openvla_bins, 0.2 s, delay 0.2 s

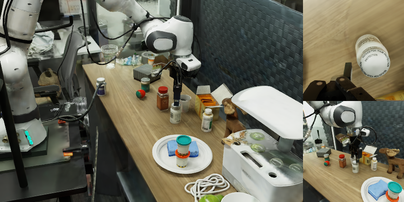R 105 -3 1295, -2 86 51, 11 -51 85, 65. Camera 745, 1 -87 -50

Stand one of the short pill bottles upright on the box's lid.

128 128 128 128 128 128 199
